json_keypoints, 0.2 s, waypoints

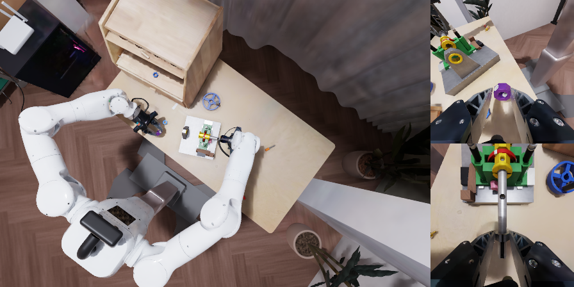R 531 -176 99, -7 17 -98, 92 38 0, 26. L 353 171 64, -9 -70 -71, -94 30 -18, 32. Camera 429 -148 1280, 4 3 -100, 58 -81 0
{"right": {"points": [539.1, -196.2, 216.6, 509.5, -185.2, 98.6, 551.8, -167.5, 98.5]}, "left": {"points": [364.2, 255.4, 148.9, 329.1, 179.0, 59.5, 377.4, 163.4, 68.8]}}

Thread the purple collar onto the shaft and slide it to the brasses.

{"right": {"points": [538.9, -196.2, 216.5, 521.3, -180.4, 98.5, 539.7, -172.7, 98.5]}, "left": {"points": [372.5, 255.8, 158.7, 353.4, 187.1, 61.7, 371.2, 179.1, 65.9]}}
